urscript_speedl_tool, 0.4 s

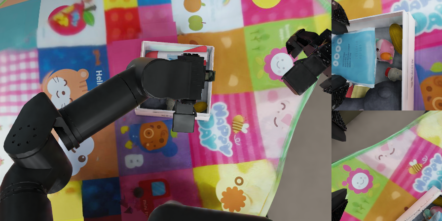R 331 939 303, 1 100 2, -65 -1 76, 82. L 57 1053 337, 3 94 35, -100 1 8, 64. Camera 1133, 0 98 22, 100 0 0

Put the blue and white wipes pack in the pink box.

speedl(in_tool([0.000, 0.000, 0.000, 0.00, 0.00, 0.00]), a=5) # right
rq_move(0) # right
speedl(in_tool([0.010, 0.001, 0.021, -0.01, -0.01, 0.00]), a=5) # left
rq_move(19) # left
